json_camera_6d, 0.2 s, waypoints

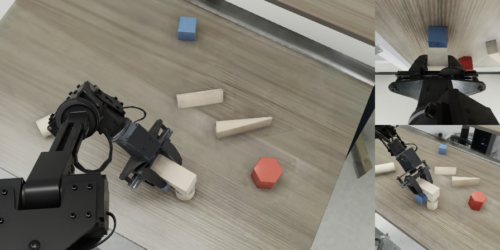R -33 64 731, 62 60 51, 52 -80 32, 29. Camera 761, 0 -37 -93
{"arm": {"position": [-0.033, 0.064, 0.731], "rotation": [-0.594, -0.065, 0.802, 0.516, -0.795, 0.318], "gripper": 0.029}}

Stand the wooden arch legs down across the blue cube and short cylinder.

{"arm": {"position": [-0.033, 0.067, 0.737], "rotation": [-0.601, -0.064, 0.797, 0.509, -0.799, 0.320], "gripper": 0.000}}
